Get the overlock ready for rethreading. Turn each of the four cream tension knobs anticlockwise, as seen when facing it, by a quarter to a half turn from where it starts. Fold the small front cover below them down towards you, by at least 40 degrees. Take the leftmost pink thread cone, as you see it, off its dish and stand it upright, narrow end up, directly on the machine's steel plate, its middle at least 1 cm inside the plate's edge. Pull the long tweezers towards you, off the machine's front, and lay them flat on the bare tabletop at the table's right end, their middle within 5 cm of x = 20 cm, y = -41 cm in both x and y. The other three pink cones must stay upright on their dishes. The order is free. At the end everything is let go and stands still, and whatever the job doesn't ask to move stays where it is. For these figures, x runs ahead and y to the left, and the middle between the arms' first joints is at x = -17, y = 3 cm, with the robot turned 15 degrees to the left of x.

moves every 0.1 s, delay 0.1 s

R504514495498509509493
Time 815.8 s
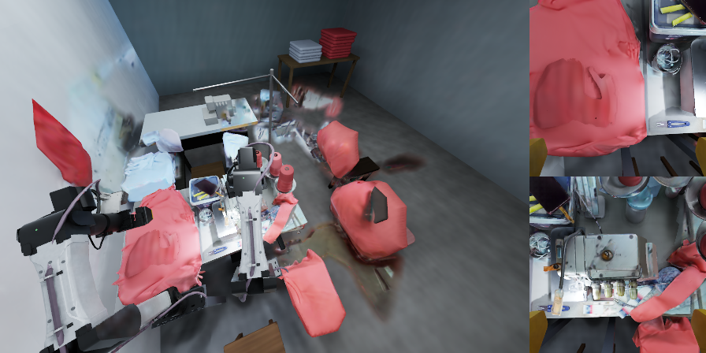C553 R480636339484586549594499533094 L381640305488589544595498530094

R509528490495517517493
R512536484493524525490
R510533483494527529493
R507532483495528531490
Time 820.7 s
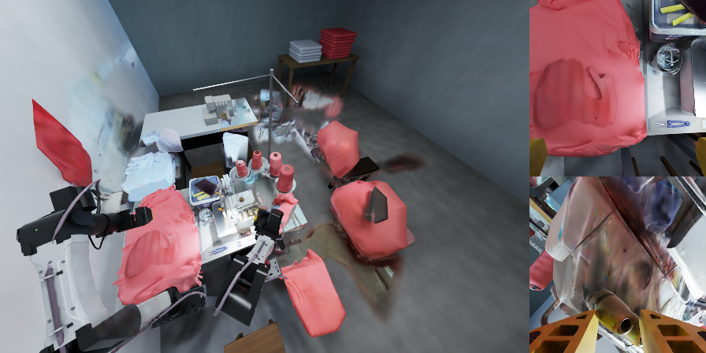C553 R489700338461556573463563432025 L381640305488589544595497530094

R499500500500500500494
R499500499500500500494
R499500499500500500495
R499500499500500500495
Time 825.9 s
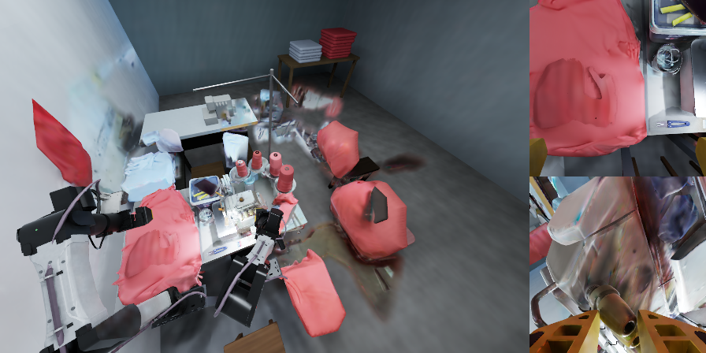C553 R489699338461556573491577437024 L381640305488589544595497530094

R500501500516477469500
R500501500516477469500
R500501500516477469500
R500501500516477469500
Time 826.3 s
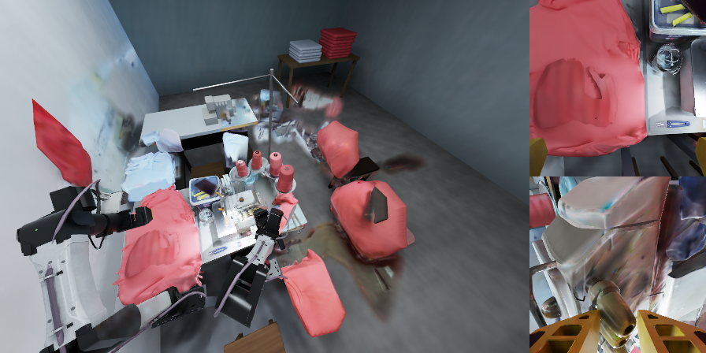C553 R489700338461556573525583450023 L381640305488589544595497530094

R500500501516478469500
R501500501512484477500
R501500501508490485500
R501500501505494491516
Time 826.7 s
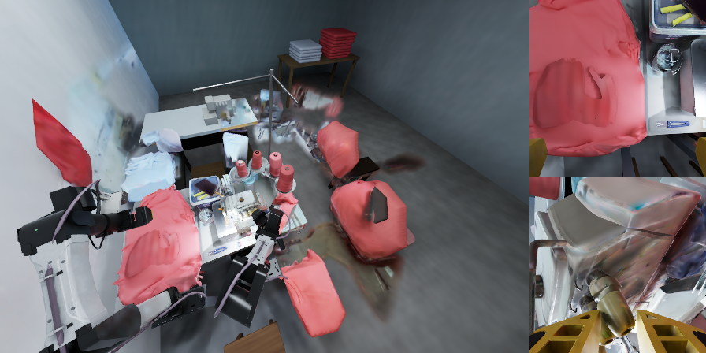C553 R489700338461556573551579467022 L381640305488589544595497530094

R501500501504496494516
R501500501503497495509
R501500501502498496500
R501501500501499497500
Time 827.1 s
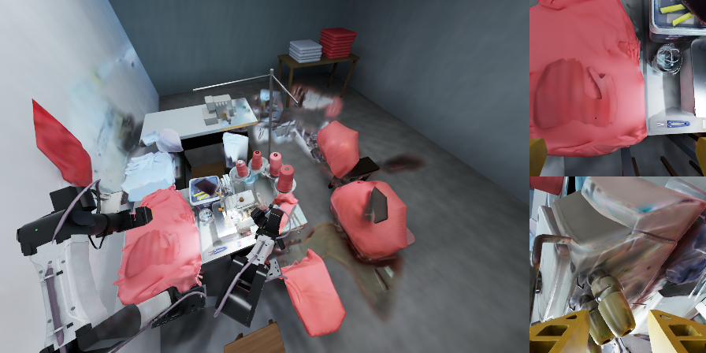C553 R489699338461556573556577471037 L381640305488589544595497530094

R501501501
R500500500491513517510
R500501500481526536510
R497502499480527538505
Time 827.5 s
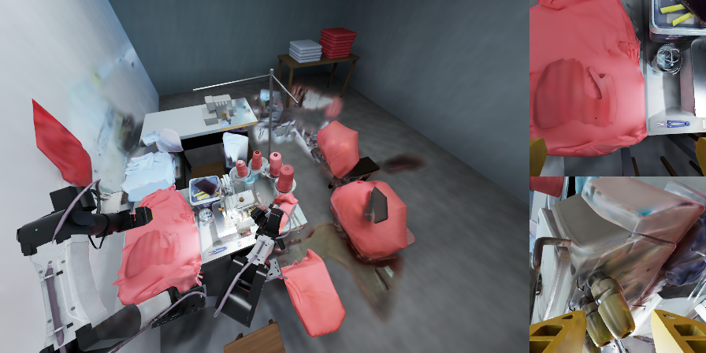C553 R489699339462556574552579467044 L381640305488589544595497530094

R494502499483523532500
R489502498487517524500
R487504496489514519500
R491505495492511513500
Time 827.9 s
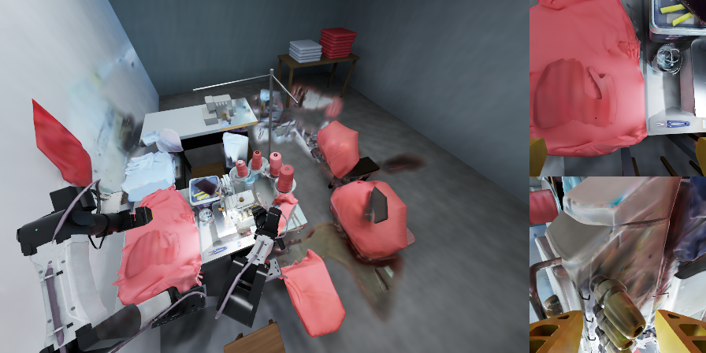C553 R487699339461555573520583448046 L381640305488589544595497530094

R493507494493509511500
R493506495493508509500
R492506494494507508500
R492505495494507508500
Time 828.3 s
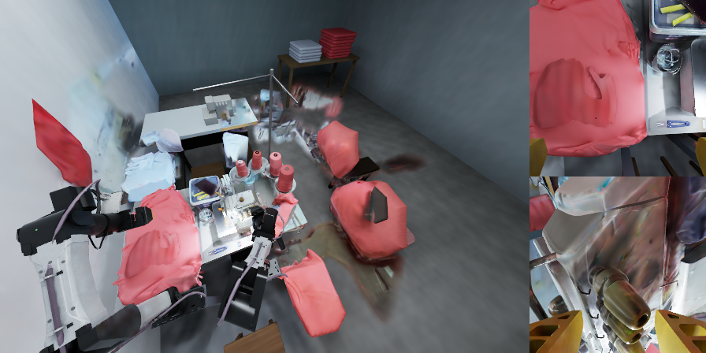C553 R484699339460555574510582444046 L381640305488589544595497530094

R493506494494507508500
R494506495494507508500
R496506495495505506500
R498506495496504504500
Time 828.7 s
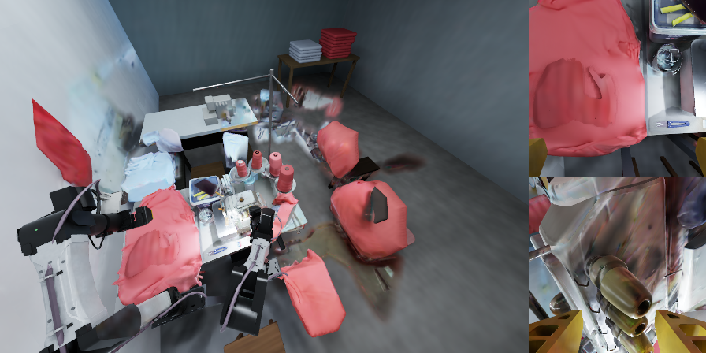C553 R482698339460555574503581441046 L381640305488589544595497530094

R499506495497503503500
R499506495497503503500
R499506495497502502500
R499505495497502502500
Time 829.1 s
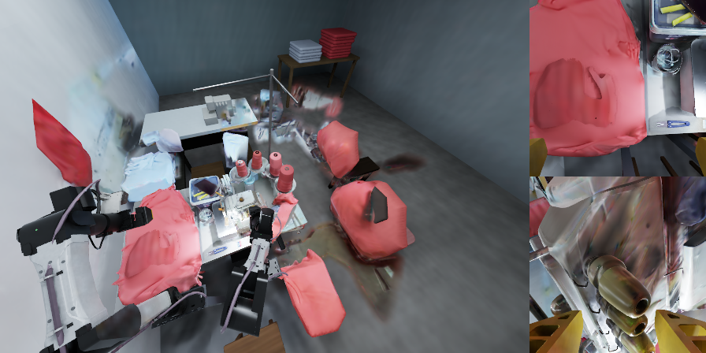C553 R482699339461555574501580440046 L381640305488589544595497530094

R499504496
R499504497
R499504497
R500502498
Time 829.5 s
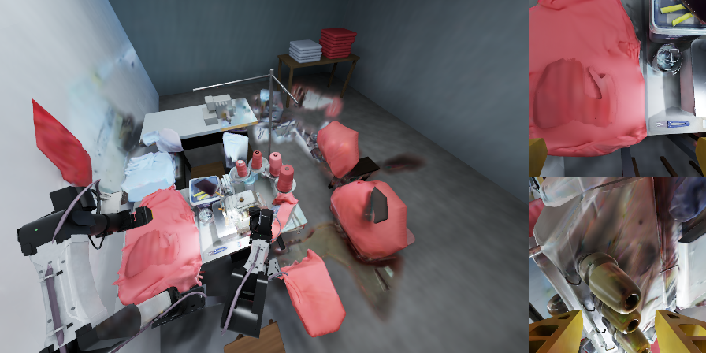C553 R482699338461555573499580439046 L381640305488589544595497530094

hold
hold
hold
hold
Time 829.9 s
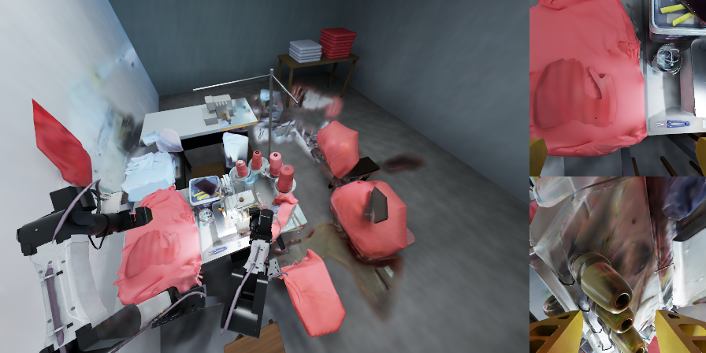C553 R482700337461556573498579438046 L381640305488589544595497530094

R501500500498504505495
R501501500495507510495
R501501500487519527494
R500501500479530541494
R500501500482525535495
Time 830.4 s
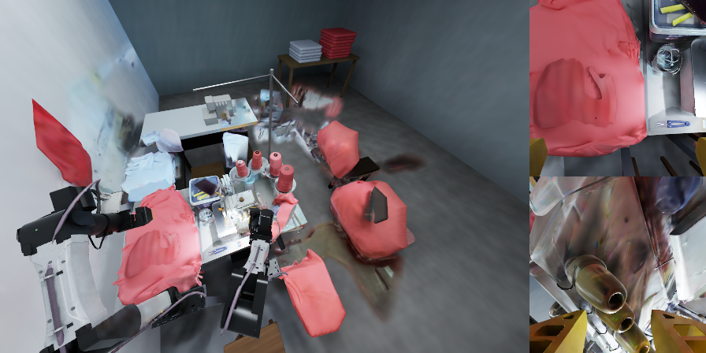C553 R482700337461556573482573434040 L381640305488589544595497530094

R500501500488517523500
R500501500494508511494
R500501500497504506495
R500501500499502503494
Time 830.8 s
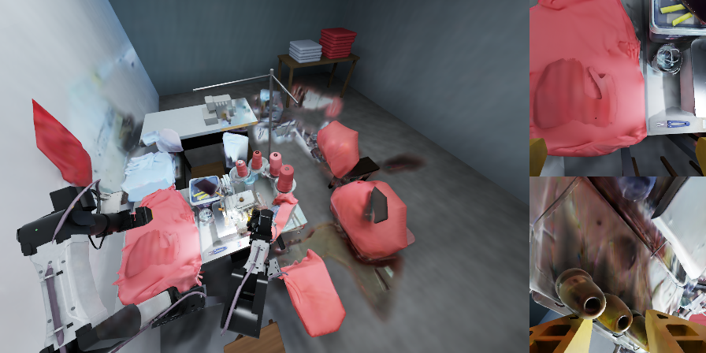C553 R482700337461556573455558432033 L381640305488589544595497530094

R500501500499501502494
R500500500500501501494
R500500500500500501494
R499501500500500500494
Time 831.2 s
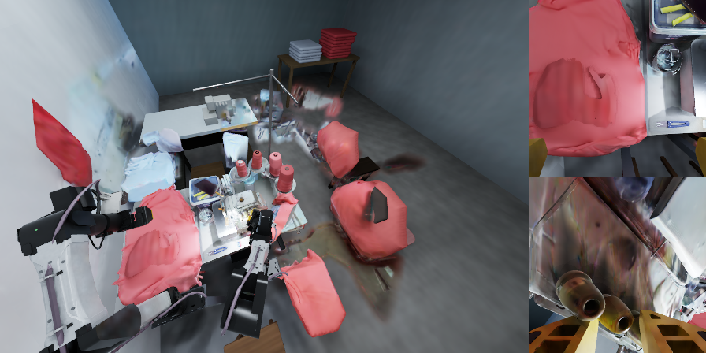C553 R482700337461556574453556432025 L381640305488589544595497530094

R498501499500499500494
R498502498499499501494
R499502498499499500495
R499501498499499500495
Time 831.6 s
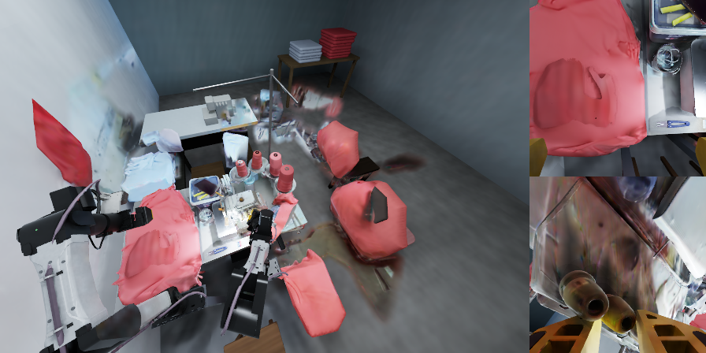C553 R482700338462555574452557433022 L381640305488589544595497530094

R498501499503493493507
R499501499508488485500
R499501499511482478500
R499501499514479473500
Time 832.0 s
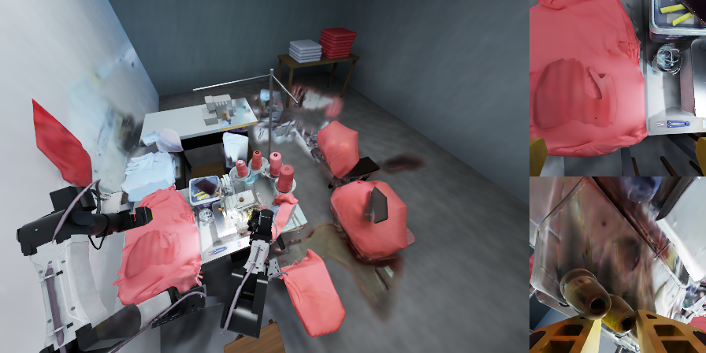C553 R482700338461555574459561433022 L381640305488589544595497530094

R498500499515478471500
R499500499515477470500
R500500500515478469500
R500500500516478469500
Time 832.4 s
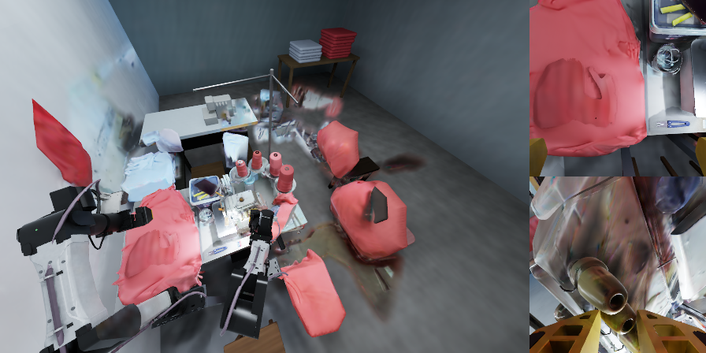C553 R482700337461555574489577437023 L381640305488589544595497530094

R500500500516478469500
R500501500515478469500
R500501501515478469500
R501500501516478469500
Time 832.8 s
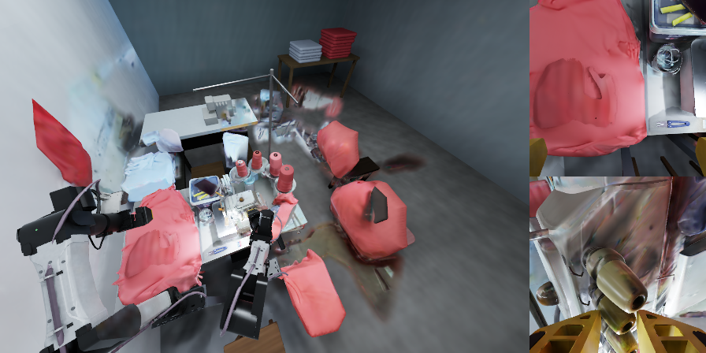C553 R482699337461555574522583450022 L381640305488589544595497530094

R501500501512484476500
R501500501507490484500
R501500501504495491500
R501500501502497494500
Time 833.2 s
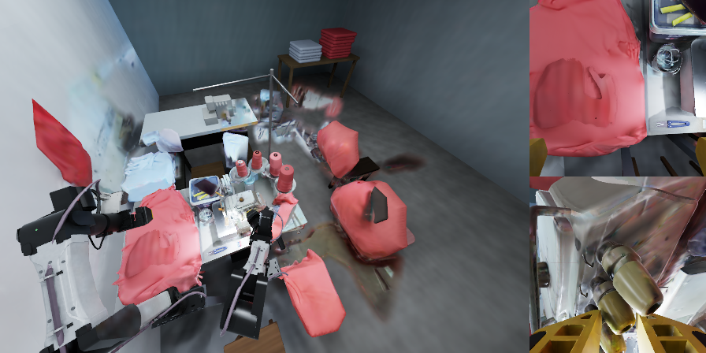C553 R482699337461555574544582463021 L381640305488589544595497530094

R501501501501498495500
R501501501501498496500
R501500501501499497500
R501500502
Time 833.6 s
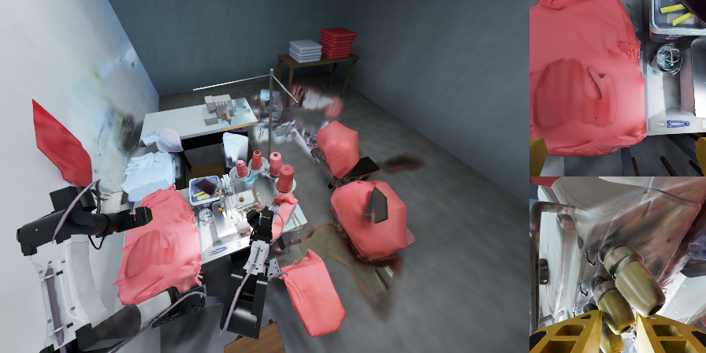C553 R482700337461555574548581465021 L381640305488589544595497530094

R501500501
hold
hold
hold
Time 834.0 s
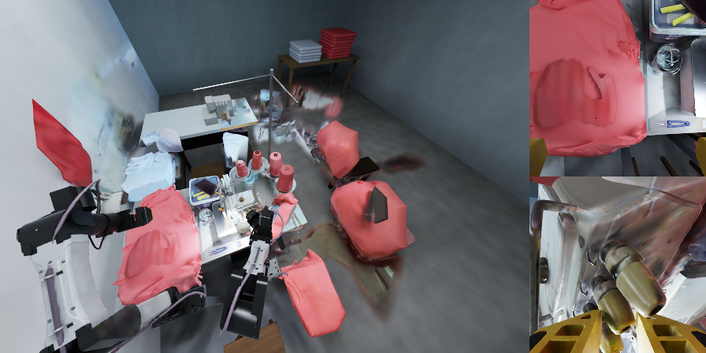C553 R482700337461555574549580466021 L381640305488589544595497530094

hold
R501500501500501500515
R501500501500501500515
R501499501500501500509
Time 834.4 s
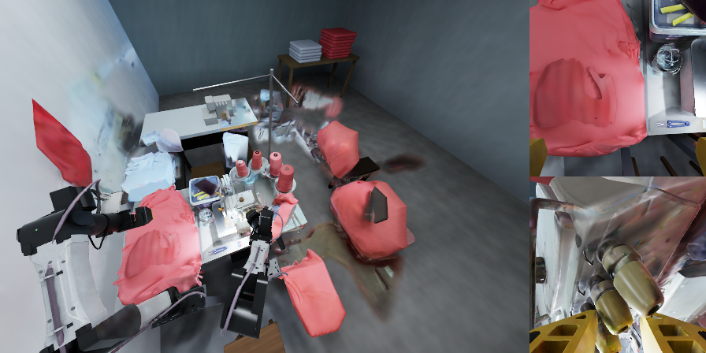C553 R482700337461556573549580465031 L381640305488589544595497530094

R501497502
R501496502
R501496502
R501497502498505506500
R501497502495509512500
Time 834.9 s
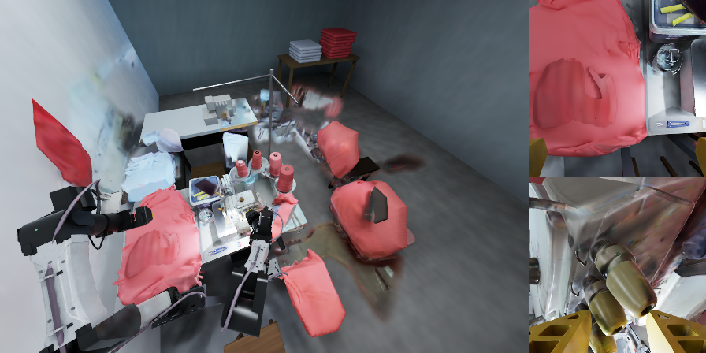C553 R482701337462557573549579464035 L381640305488589544595497530094

R501497501486521529500
R501498501478532543500
R501498501472540554500
R501498501469544560500
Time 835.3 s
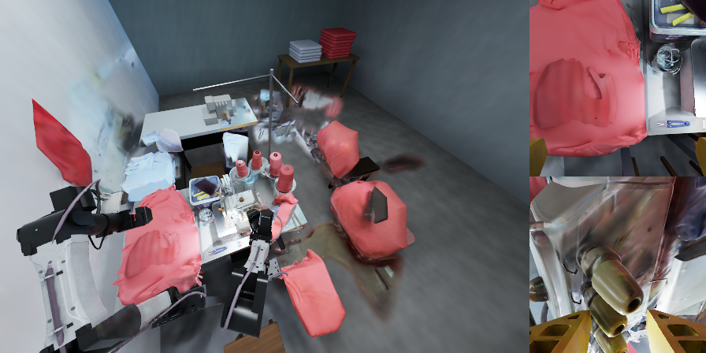C553 R482701337461556573519582446035 L381640305488589544595497530094

R501498501474537550500
R501499501480529539500
R501499502488519524495
R502499502493511514495
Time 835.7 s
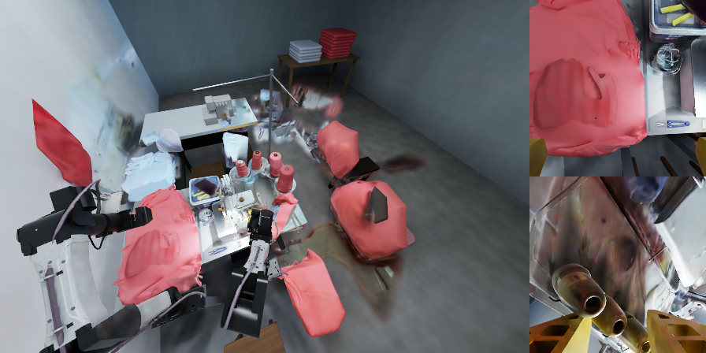C553 R481701337460556573464563431035 L381640305488589544595497530094

R502499501496507508494
R501500500498504504494
R501500500498503503494
R501501500499502502494
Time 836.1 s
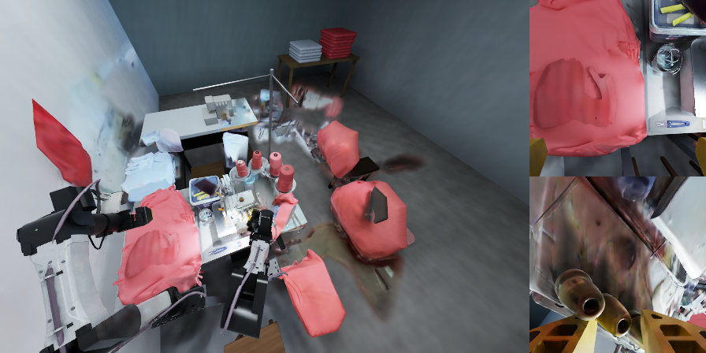C553 R482700337461555574454558432027 L381640305488589544595497530094

R501501500499501501494
R500502499499500501494
R499502499499499501494
R499502499499499501495
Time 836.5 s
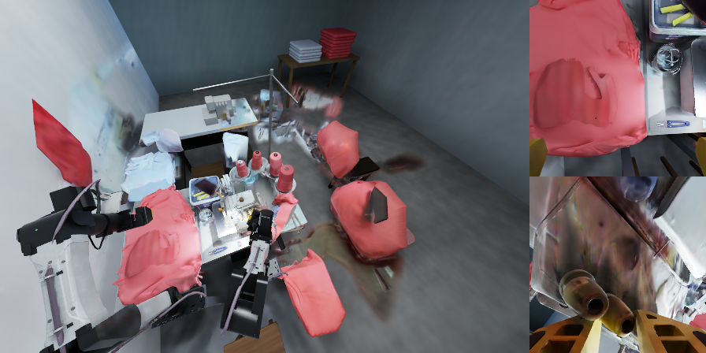C553 R482700338462555574453557433022 L381640305488589544595497530094

R498501499499499501495
R498500499504493493507
R499500499508488485500
R499500499512482478500
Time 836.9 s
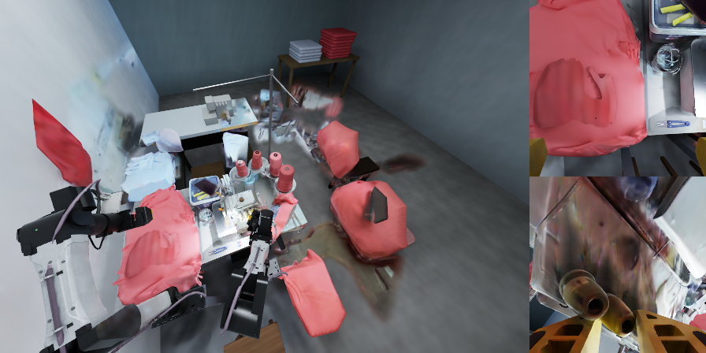C553 R482700338462555574455559433022 L381640305488589544595497530094

R499500499514479473500
R499500499515478471500
R499500500515477470500
R499501500515477469500
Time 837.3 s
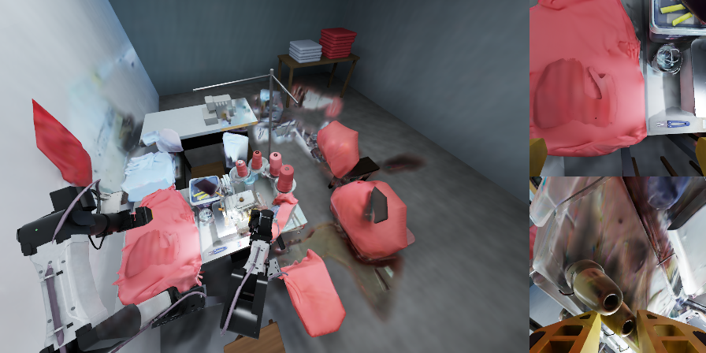C553 R482700337461555574481574435022 L381640305488589544595497530094

R499500500516477469500
R500500500516477469500
R500501500516478469500
R500501500516478469500
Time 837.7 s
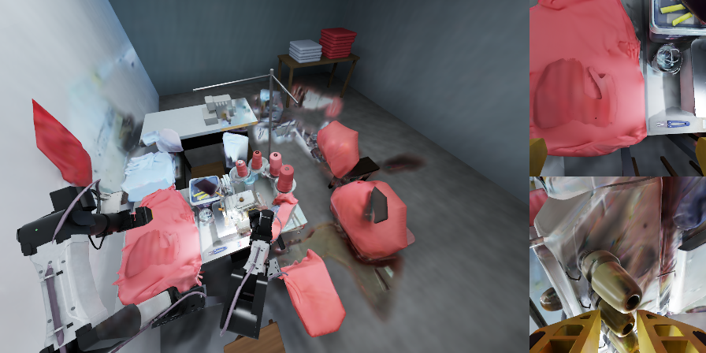C553 R482700337461555574514583446022 L381640305488589544595497530094

R501501500516478469500
R501501500512484476500
R501501501508489484500
R501501501504494491515
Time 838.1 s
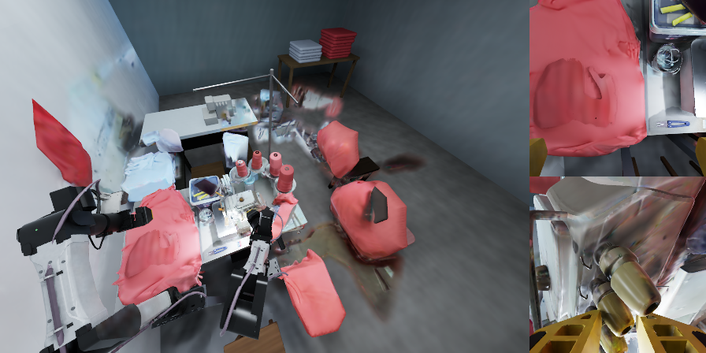C553 R482700337461555574542582461022 L381640305488589544595497530094

R501501501502497494515
R501499501502498496509
R501497502503499496500
R501497502503499497500
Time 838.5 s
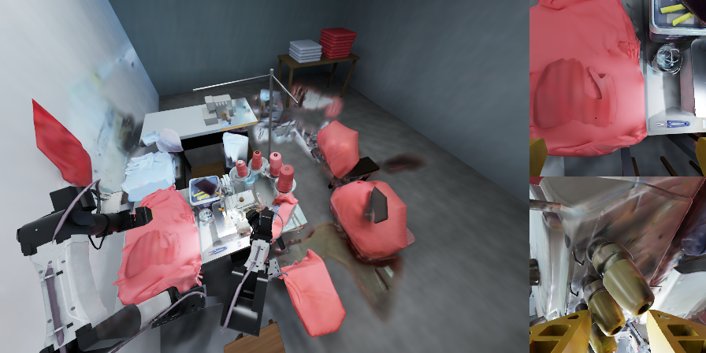C553 R482701337461557572547580463036 L381640305488589544595497530094

R501497502502500498500
R501497502493512514511
R501497502485523530511
R498499500483525533506
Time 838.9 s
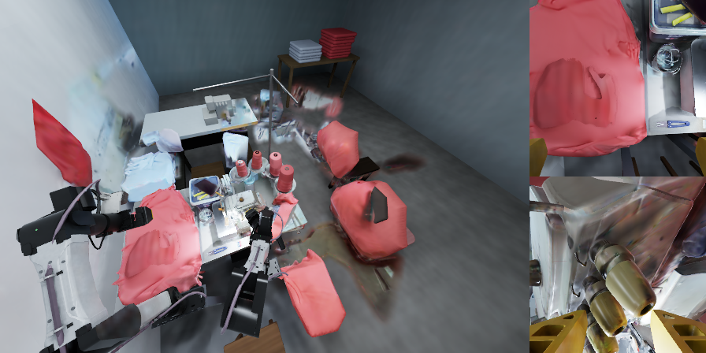C553 R482701337461557573543581460043 L381640305488589544595497530094

R495500499485522529500
R492500497491514519500
R491502495494510512500
R494504495496506507500
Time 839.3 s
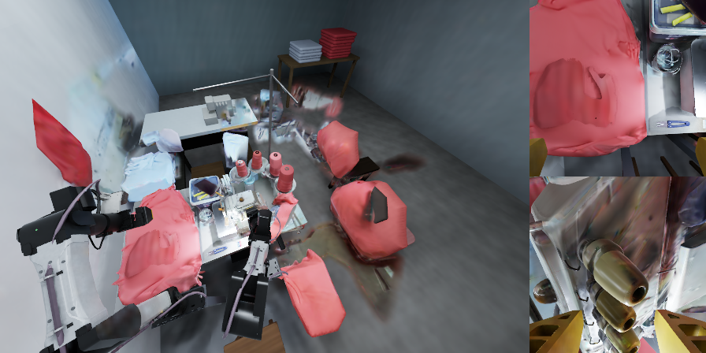C553 R480699337460555573515583446046 L381640305488589544595497530094

R496505494495507507500
R496505494495507507500
R495505494495506507500
R495507493494507507500
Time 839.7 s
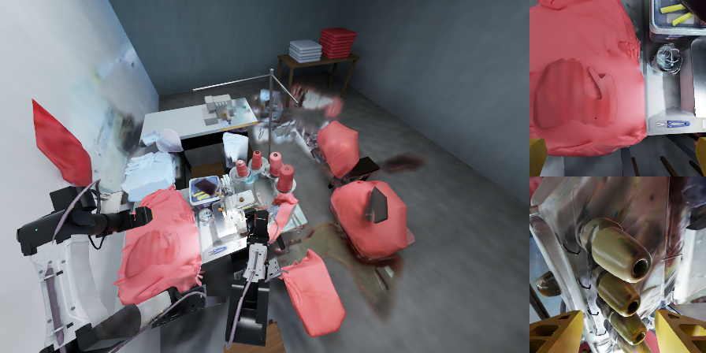C553 R477699336460554574509583445046 L381640305488589544595497530094

R495507493493507508500
R496507493493507507500
R499508494494506506500
R500508495495505504500
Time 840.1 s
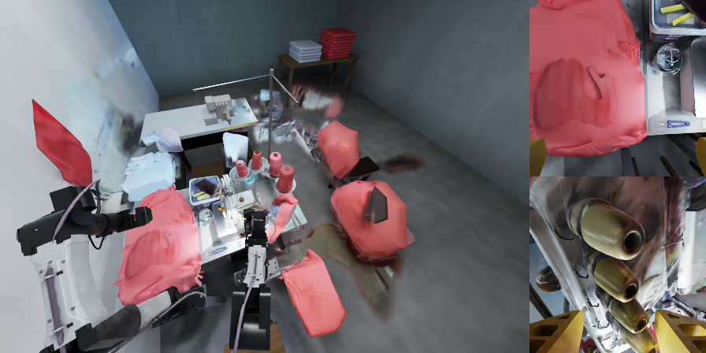C553 R475698335460554574503581442046 L381640305488589544595497530094

R501508496496503503500
R501508496496503502500
R501508496496502502500
R501508496496502502500
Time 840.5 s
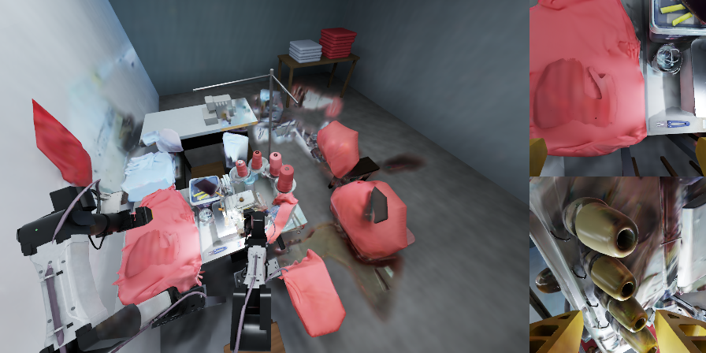C553 R475698335460554574501581441046 L381640305488589544595497530094

R501506496497502502500
R501504497
R500503498
hold
